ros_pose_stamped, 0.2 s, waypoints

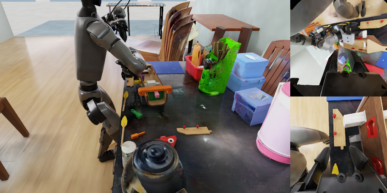R 155 -7 50, 16 49 -86, 92 -38 -4, 47. L 155 57 260, -6 -68 -73, 51 61 -61, 23. Camera -124 -886 519, 33 78 -54, 92 -39 0
right_pose: {position: {x: 0.1546, y: -0.0066, z: 0.0503}, orientation: {x: -0.803, y: -0.531, z: -0.212, w: 0.166}}
right_gripper: {position: 0.0470}
left_pose: {position: {x: 0.1548, y: 0.0568, z: 0.2603}, orientation: {x: 0.254, y: 0.894, z: -0.362, w: 0.071}}
left_gripper: {position: 0.0226}

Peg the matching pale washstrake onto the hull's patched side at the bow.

right_pose: {position: {x: 0.1444, y: -0.0102, z: 0.0426}, orientation: {x: -0.805, y: -0.539, z: -0.190, w: 0.160}}
right_gripper: {position: 0.0478}
left_pose: {position: {x: 0.1610, y: 0.0645, z: 0.2604}, orientation: {x: 0.251, y: 0.902, z: -0.342, w: 0.081}}
left_gripper: {position: 0.0218}
